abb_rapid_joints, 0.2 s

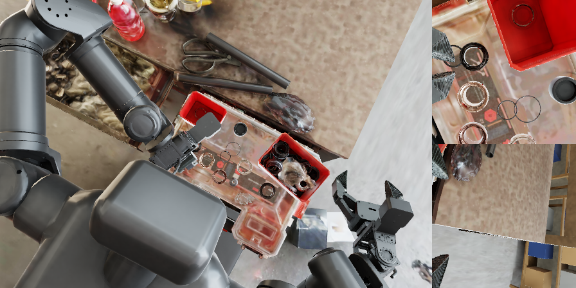R joints 19 -8 -28 -153 17 71 58, 378 -342 183, 78 21 -58, 27 -96 2, 95. L joints 90 144 50 -138 137 -2 67, 203 72 29, 10 -4 -99, -37 -93 0, 15. Camera 148 -50 1061, 12 7 -99, 50 -87 0
T_ROB_R: MoveAbsJ [18.6,-8.4,-27.9,-152.7,16.9,71.1,57.8], vmax, fine, tool0;
T_ROB_R: g_MoveTo 94.6;
T_ROB_L: MoveAbsJ [90.4,143.6,49.7,-137.9,136.8,-2.4,66.8], vmax, fine, tool0;
T_ROB_L: g_MoveTo 15.0;

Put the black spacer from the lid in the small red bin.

T_ROB_L: MoveAbsJ [90.9,143.8,49.4,-137.4,136.2,-2.6,66.6], vmax, fine, tool0;
T_ROB_L: g_MoveTo 15.9;
